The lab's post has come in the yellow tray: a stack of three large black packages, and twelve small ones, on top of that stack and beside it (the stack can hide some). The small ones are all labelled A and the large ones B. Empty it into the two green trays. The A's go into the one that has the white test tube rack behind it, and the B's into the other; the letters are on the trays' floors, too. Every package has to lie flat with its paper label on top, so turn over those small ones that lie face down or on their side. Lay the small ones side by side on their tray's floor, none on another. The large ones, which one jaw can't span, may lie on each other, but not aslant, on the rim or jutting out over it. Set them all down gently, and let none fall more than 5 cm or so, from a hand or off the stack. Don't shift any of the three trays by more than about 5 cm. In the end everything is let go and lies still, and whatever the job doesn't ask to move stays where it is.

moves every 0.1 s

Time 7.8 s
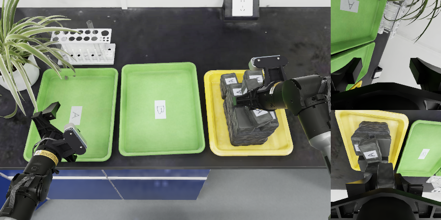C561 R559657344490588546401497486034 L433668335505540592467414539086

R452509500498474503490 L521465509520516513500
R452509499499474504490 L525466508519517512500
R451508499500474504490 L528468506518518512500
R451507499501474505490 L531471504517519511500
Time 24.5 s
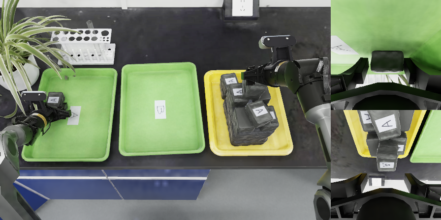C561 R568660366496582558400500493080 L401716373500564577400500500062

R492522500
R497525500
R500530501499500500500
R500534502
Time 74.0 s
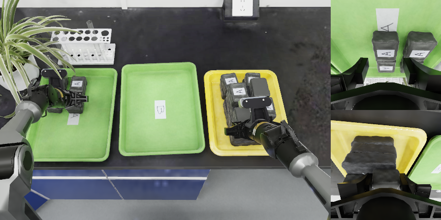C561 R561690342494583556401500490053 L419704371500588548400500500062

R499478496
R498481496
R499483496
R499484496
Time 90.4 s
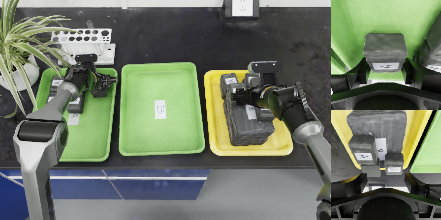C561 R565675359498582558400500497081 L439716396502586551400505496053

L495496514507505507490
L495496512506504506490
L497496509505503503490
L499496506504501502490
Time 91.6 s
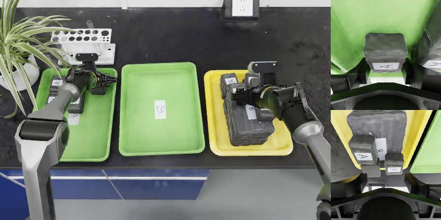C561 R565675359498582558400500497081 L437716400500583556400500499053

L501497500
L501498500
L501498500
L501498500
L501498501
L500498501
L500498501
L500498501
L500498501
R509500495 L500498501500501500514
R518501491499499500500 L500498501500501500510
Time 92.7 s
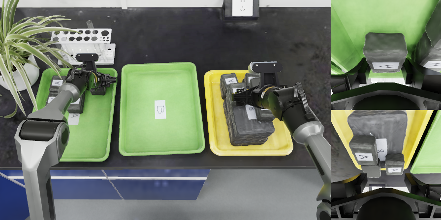C561 R566676359498582557400500497081 L437716399500583556400500500058

R526501486 L500498501500500500508
R528498484
R526500484501499500500
R524504485
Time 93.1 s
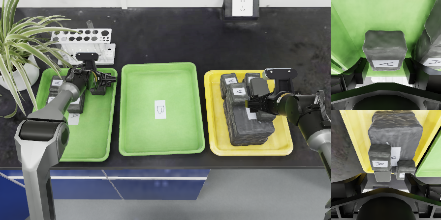C561 R575677354498583556400501496081 L437715400500583556400499500062

R515516490
R507527495500499501500
R501532499
R500535500
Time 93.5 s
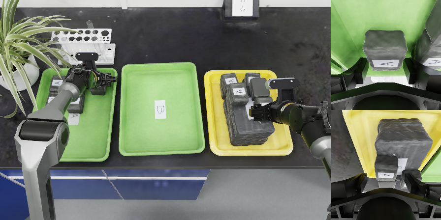C561 R578685352498582556400501495081 L437715400500583556400500500062

R500532501 L500492499
R500528500 L499483498
R500517501500501501460 L502472494501503502500
R501508501500501501460 L504464492502505504500
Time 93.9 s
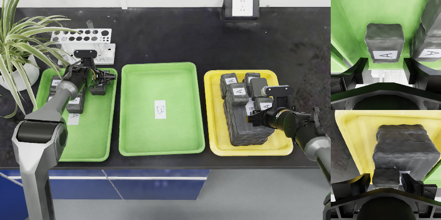C561 R578692352498582557400501494060 L437709399499582557400499500062

R500501500501501501460 L509470489503509507500
R500499500501501501460 L513480485503511510500
R500490500500501501460 L515490483504513511500
R500481500500501502460 L516492484505515512500
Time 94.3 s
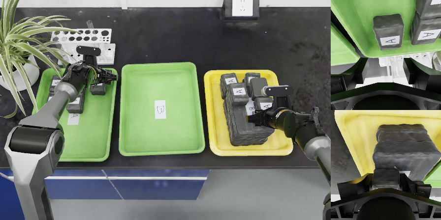C561 R578692352498583556400501494053 L441701395499580560401491510062

R499470500503499499490 L517490486507516512500
R498460501505497497490 L519489487507517512500
R496460503509493493490 L521489487508518512523
R493463504512489489490 L523490486508518512523
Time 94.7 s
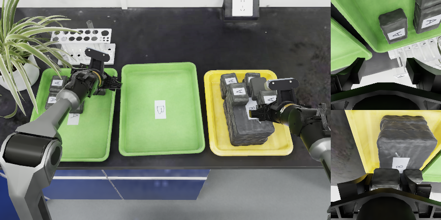C561 R578682353499580561401506491053 L447696390501575566406479526078

R490468504514487487490 L525489485509519512512
R488469506515486486490 L527488485509520512500
R486472506516485486490 L529487485510521511500
R485473506516485486490 L531487485511522511500
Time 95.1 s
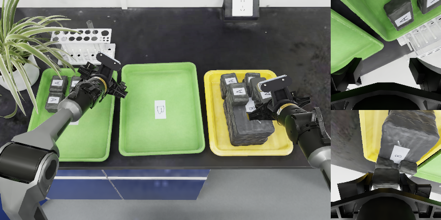C561 R575675354500572569405521479053 L454691385506569572414466539084

R483474506516484486490 L532487485511522510500
R481474507516484487490 L534487485511522509500
R477475507516483487490 L535486485511522509500
R475476507516483487490 L535486484511522508500
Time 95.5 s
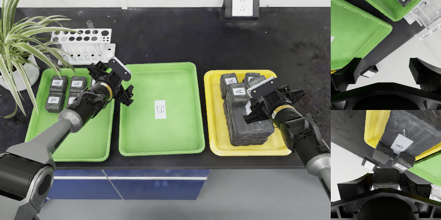C561 R569669356497561579416541465053 L464683380519559578431451553084

R473478506515483487490 L536486484511522508500
R471479506515482487490 L536486483512521507500
R469482506514482488490 L536486482512521507500
R466484506514481489490 L536486481512522506500
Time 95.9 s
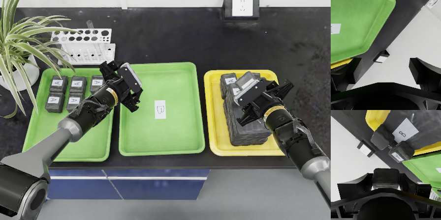C561 R562666357490553584429555457053 L474676375531551580446440559084

R464488507513481489490 L536486480511521506500
R462492507512480489490 L537487479511522506500
R461498508511480489490 L538490477510522505500
R459502507510479489490 L537494476510521504500
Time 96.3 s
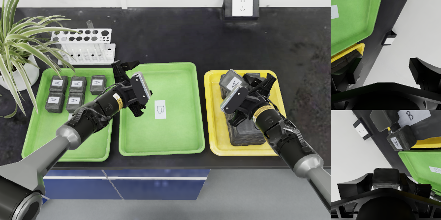C561 R550664360477545586450571450053 L486667368548541578467426559084

R458505507509479489490 L536501474509521503500
R457507506509479490490 L535506474508521503500
R456510507508479492490 L532514476507519502500
R455510507508478492490 L530521478506518502500
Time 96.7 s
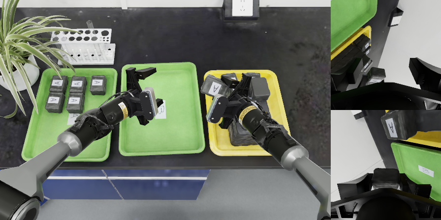C561 R538671361463544582473579445053 L496666359563535569484418555084

R456511506508478493490 L524527483504514501500
R457513505507479493490 L518532488502509499500
R468506504506485497490 L511530494499505498500
R471506503505487498490 L506529498498502498500
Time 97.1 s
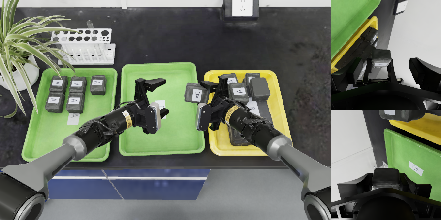C561 R527678362451545574493583444053 L500671355570533564492415552084

R474506503504488499490 L504527500498501497500
R474506502504488499490 L504527500498500497500
R480501502504491500490 L503524501498500497500
R483498501503492501490 L502522502498499497500
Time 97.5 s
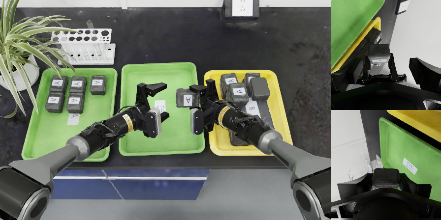C561 R520685362443547567505584445053 L501676354571532563493414551084

R486496502503494502490 L501520502498498497500
R487496501503495502490 L500520502498498497500
R488495501502496503490 L500519502498498497500
R489494502502497503490 L500517502498499497500
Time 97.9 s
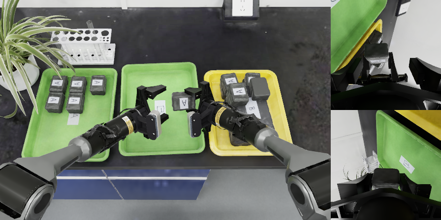C561 R517688362439548563511584446053 L500679355570532564493414550084

R490493502503497503490 L501516502498499497500
R490493502503497503490 L500516502498498497500
R490492502503497503490 L500516502498498497500
R492490503502498503490 L500515501498498497500
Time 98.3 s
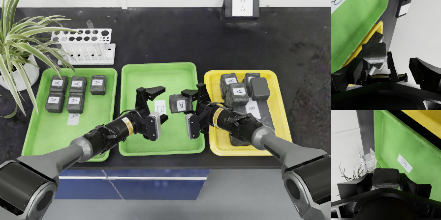C561 R515690361437549561514584447053 L500681355569531565493413550084

R494488503502499504490 L501513501498499497500
R496486503502501504490 L502511501498499497500
R496485503502502505490 L502510501498500497500
R497486503502502505490 L502510501497500497500
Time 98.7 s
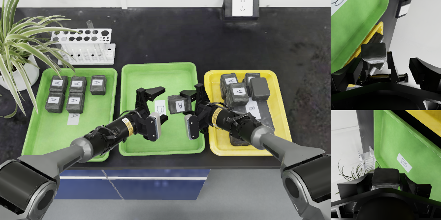C561 R514690361437549560515584448053 L500682355569531565493413549084

R498485504502502505490 L502510501497500497500
R498487503501502504490 L501508501498499497500
R499489502501501503490 L500505500
R499492501
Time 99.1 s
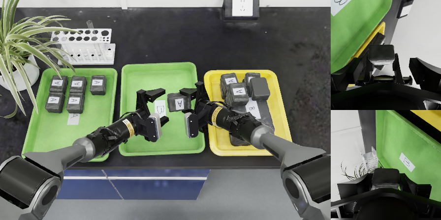C561 R514689362436547561512584448053 L500684355569531565490415551084

R499494501
R500496500
R500497500
hold
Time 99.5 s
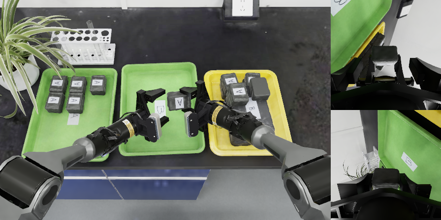C561 R513687362436546561511585448053 L500684355569531565490415551084

hold
hold
hold
L507501504
L513502506
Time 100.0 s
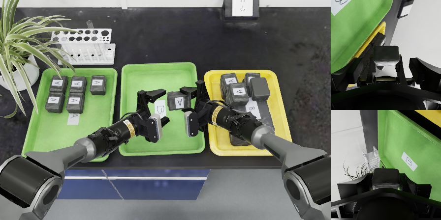C561 R513687362436546561511585448053 L501684355570531565490415551084

L516501508
L511498507
L508499508
L506499509
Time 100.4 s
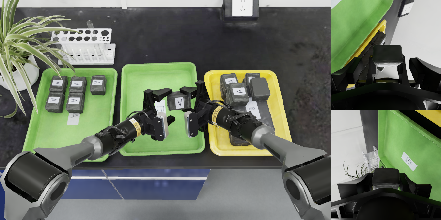C561 R513687362436546561511585448053 L505686357570531565490415552084

L506500510
L506499509
L506498508
L506498508
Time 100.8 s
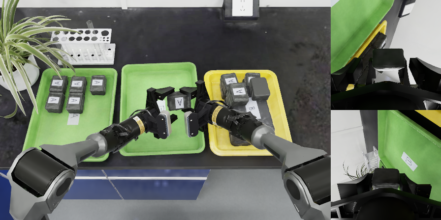C561 R513687362436546561511585448053 L507687359570531565490415552084

L506497508
L504496506501500501460
L502495504501500501460
L501495503501500501460
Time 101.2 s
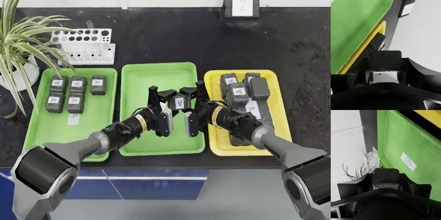C561 R514688362436546561512585448053 L508687360570531565490415551053

L500497501500500501460
L500497501500500501460
L500497501500500501460
L500498500
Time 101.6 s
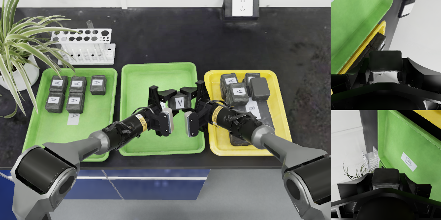C561 R514687362436546561511585448053 L508687360569531565490415552053

hold
hold
hold
hold
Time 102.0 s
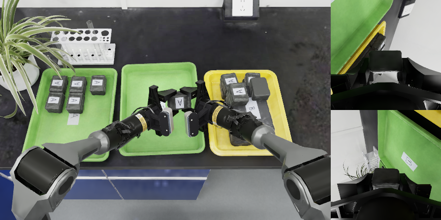C561 R514687362436546561511585448053 L508687360569532565490415552053

hold
R500501500500500499520
R500501500500500499520
R500500500501500500517
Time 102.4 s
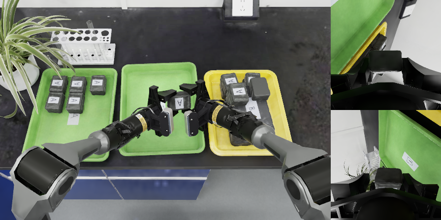C561 R513687363436545562511585448070 L508687360569533565491415552053

R501502499 L501497500
R507499492 L495495496
R513497486 L488493492
R522491485497504501500 L476493499498493496490
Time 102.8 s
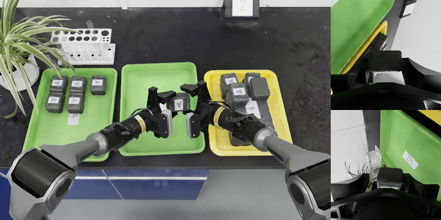C561 R514685361435544562511586450072 L508687359569533564492415552053

R529487487496507503500 L465495509495486494490
R532488496494513507500 L459497519492481492490
R532490504493518510500 L455502523490479492490
R532495509491521511500 L455504523489478491490
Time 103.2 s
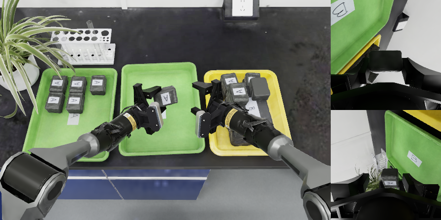C561 R522677358439540568497585448072 L496685363559534574477420555053

R533498511490522512500 L456505522489478491490
R533500510489522513500 L456506519489478490490
R532501508489522513500 L456507517489479490490
R532503506489522514500 L457507515489479489490
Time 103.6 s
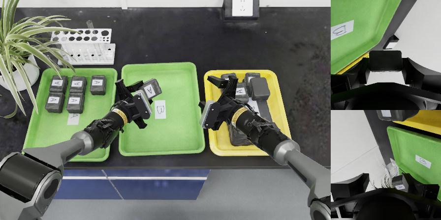C561 R530673361449538577476580445072 L484687369545538581460428556053

R532504505489521514500 L458508513489479489490
R531506503489520514500 L459508511490479489490
R530506502489519514500 L459508510490480489490
R529507500489518514500 L459508508490480488490
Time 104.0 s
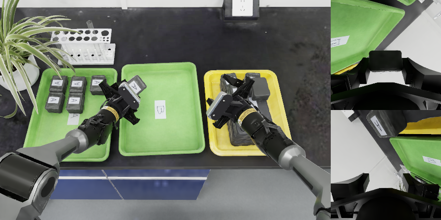C561 R539671362462538584448567447072 L471690373529544585438441552053

R528508499488518515500 L460509506490481488490
R526510497488517515500 L463508504491481488490
R525511496488517516500 L464509503491481488490
R524512494489517516500 L465509501491482487490
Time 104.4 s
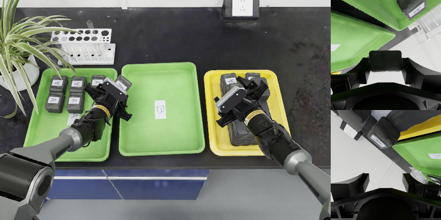C561 R547671361472541587428550453072 L459693374517551585421456542053

R523512493489516516500 L466509500491482487490
R521513492489515516500 L468509499492482487490
R519514491489514515500 L469509498492482486490
R517515490488514516500 L471510497492483486490
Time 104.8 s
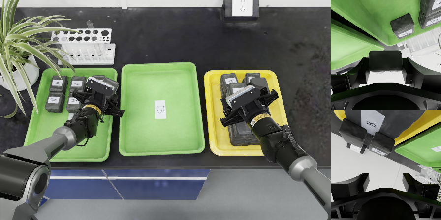C561 R552672358479545587412530463072 L450696373507557582408472528053

R516515490488514517500 L473510496492483486490
R514516489488513517500 L475511495492484485490
R513516488488513517500 L477512494492484485490
R511517487488512517500 L479515493492485486490
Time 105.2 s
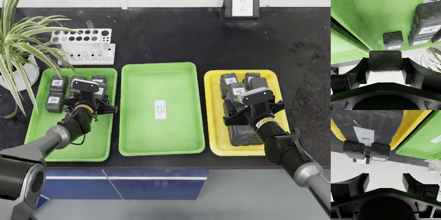C561 R555673355482549585404510474072 L443699372502562579402487513053

R509517487488512517500 L480518492492486486490
R507516491491508511500 L486521494494491490490
R505515496494504504500 L491525494495495495490
R504514499496502500500 L496532494496500499490
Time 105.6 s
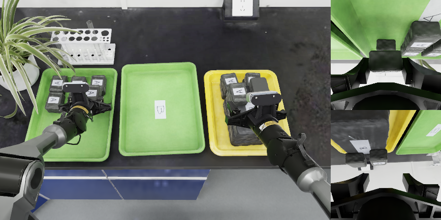C561 R557674351482552584402491484072 L438703371499565576400501499053

R504513500496500498500 L497533496497501501490
R504513500497500497500 L498529497498501501490
R504513500497500497500 L498520498
R503511500497499497500 L498516500
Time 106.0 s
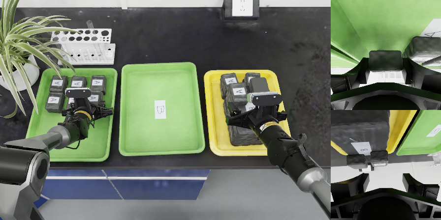C561 R557674351483553583402491485072 L438709370499566576400501498053

R502509501498499497500 L498515502
R501507501 L498515503
R500505500 L498514505
R500502500 L498510505
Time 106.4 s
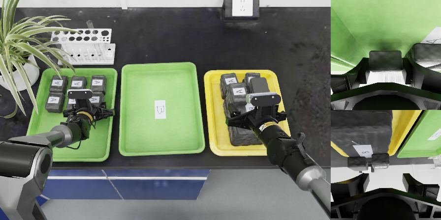C561 R558676351483554582401493485072 L438713371499566575400501498053

L499509504500502501490
L501509504
L501509503
L500507502
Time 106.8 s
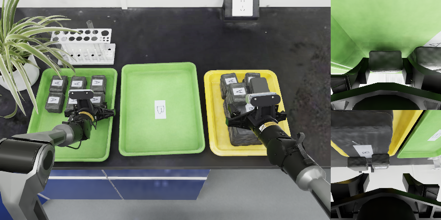C561 R558676351483554582401494484072 L438715372500566575400501499053

L499505501
L499504501
L499503501
L499503501
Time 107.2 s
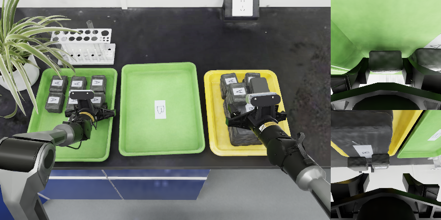C561 R558676351483554582401493484072 L438715372500566575400501499053

hold
hold
hold
hold
hold
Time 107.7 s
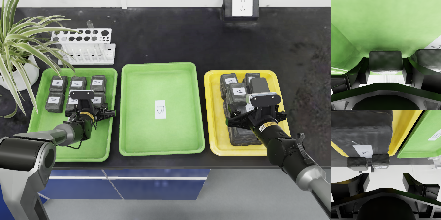C561 R558676351483554582401493484072 L439716372500566575400500500053

R500505503500501499500 L499499500500500500514
R501510506500502498500 L499499500500500500510
R502514508500502497500 L499499500500500500508
R502515509500503496500
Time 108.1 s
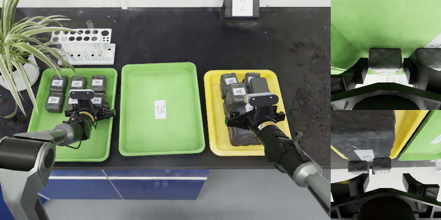C561 R559680353485556581401495486072 L438716372500566575400500500062

R502516508500503495500 L500492498
R503518507500504494500 L500485497
R502517507500503496500 L500478495
R500516507 L500474494
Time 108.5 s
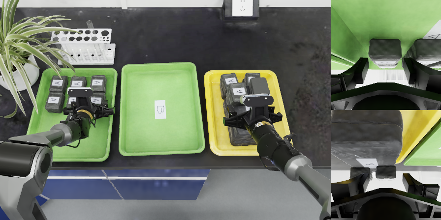C561 R560687355492558581400499490072 L438710372500565576400500500062

R498515508 L500477494
R496515508 L500480494
R496506514503499500500 L501489495
R497496520504499500500 L501496496
